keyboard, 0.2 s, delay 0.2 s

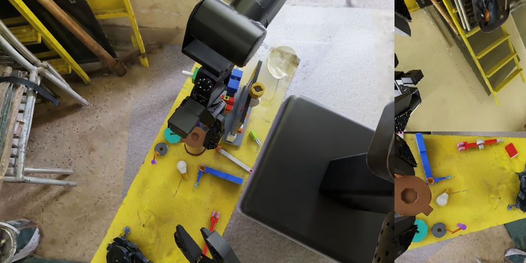R -7 745 129, -18 90 -39, -83 7 55, 58. L -20 576 -69, -51 -28 81, 54 -84 5, 82. Camera 913, 0 98 20, 100 0 0

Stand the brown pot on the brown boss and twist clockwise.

R> r19 s3 k8 e2 l2 x41 L> x1
